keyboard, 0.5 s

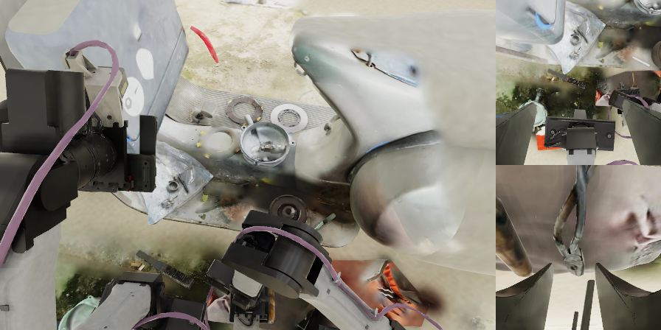R 7 998 250, 1 100 5, -100 1 4, 42. L -189 462 299, 6 70 71, 100 0 -8, 87. Camera 811, 0 84 55, 100 0 0

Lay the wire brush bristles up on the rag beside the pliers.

R> a1 r30 w8 e7 j1
